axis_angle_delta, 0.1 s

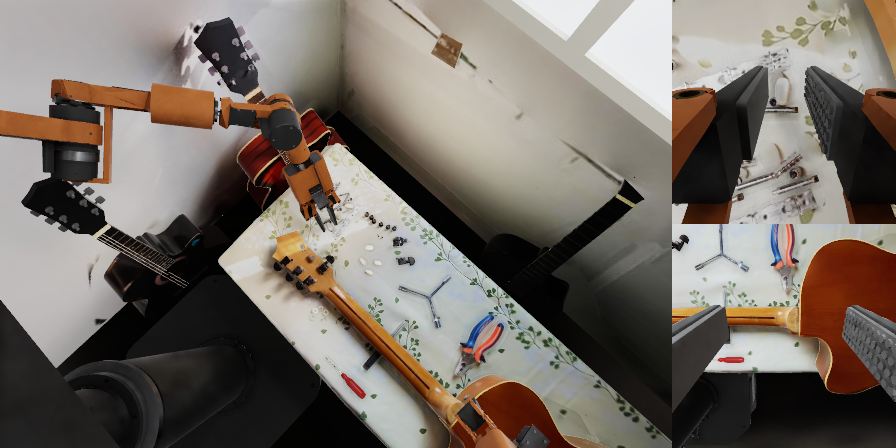R 377 -401 311, 24 2 -97, -1 -100 -2, 72. L 471 43 35, -12 -46 -88, -97 26 0, 23. Camera 318 -137 979, 17 17 -97, 70 -71 0

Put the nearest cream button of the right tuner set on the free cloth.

right rotation: 0.09 -0.94 0.33 0.1
left position: 0.0 0.0 -0.3; rotation: -0.88 -0.03 -0.48 0.4; gripper: 2.3
